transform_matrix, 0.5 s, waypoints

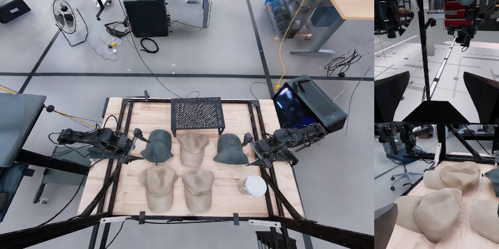R -86 -249 215, -40 90 -18, 92 40 -7, 80. L -58 226 213, -27 -96 2, 96 -27 2, 80. Camera -257 18 927, 43 1 -90, 1 -100 0
right matrix: -0.014 0.916 -0.400 -0.086 0.195 0.395 0.898 -0.249 0.981 -0.065 -0.184 0.215; gripper: 0.080
left matrix: 0.015 0.962 -0.273 -0.058 -0.029 -0.273 -0.962 0.226 -0.999 0.023 0.024 0.213; gripper: 0.080

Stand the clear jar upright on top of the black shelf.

right matrix: -0.363 0.706 -0.608 -0.134 0.401 0.708 0.582 -0.328 0.841 -0.033 -0.540 0.214
left matrix: 0.015 0.962 -0.272 -0.058 -0.029 -0.272 -0.962 0.226 -0.999 0.023 0.024 0.213
